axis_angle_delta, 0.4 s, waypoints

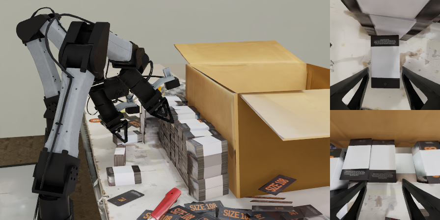R 338 58 138, 66 -3 -75, -2 -100 2, 75. L 216 232 25, 42 9 -90, 20 -98 0, 70. Camera 34 -1218 508, 22 94 -26, 97 -23 0

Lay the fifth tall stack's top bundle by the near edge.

right position: 0.2 0.2 0.2; rotation: 0.97 0.23 0.12 0.8; gripper: 7.6
left position: 0.0 -0.1 0.0; rotation: -0.40 -0.92 0.00 0.2; gripper: 7.1
